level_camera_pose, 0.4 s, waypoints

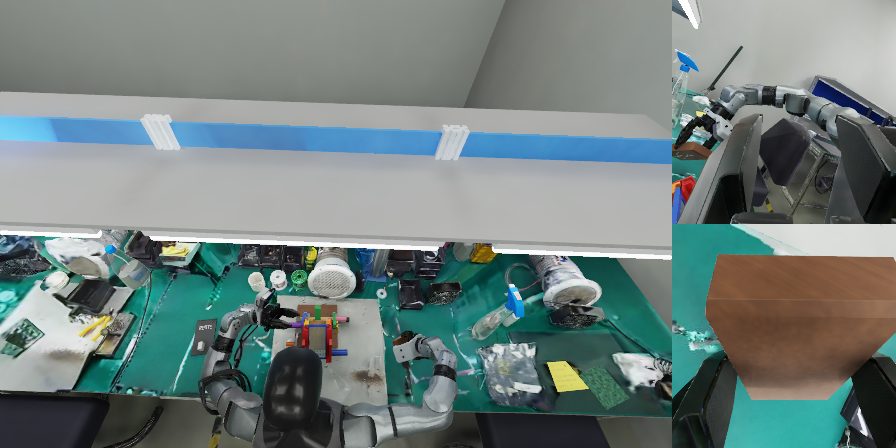R 270 1004 293, -24 92 32, -28 -38 88, 57. L -110 781 293, 89 -37 -25, -40 -42 -81, 42. Camera 1090, 2 76 64, 100 -2 0
R568751323476592532472462588057 L473695323589463475460458419042

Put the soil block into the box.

R551739323437562547485430570016 L483686322566439457430469436043
